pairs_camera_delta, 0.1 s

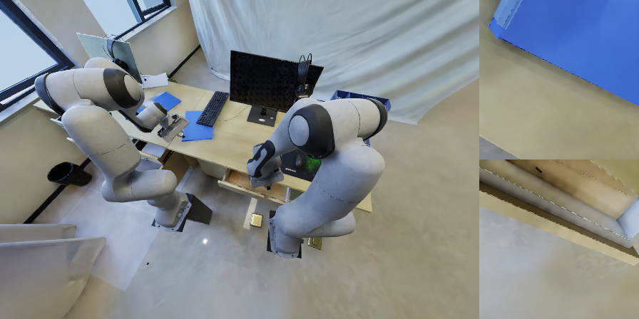R 178 176 854, 25 90 34, 96 -26 -2, 0. L -392 -162 962, 56 61 57, 71 -70 5, 0. Camera 867, 0 -47 -88

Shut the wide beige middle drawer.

R: position x=-56 y=+16 z=+22 rotation rx=+0.1 ry=-9.9 rz=-23.6 | L: position x=+18 y=-50 z=+4 rotation rx=+10.1 ry=+1.7 rz=+20.0
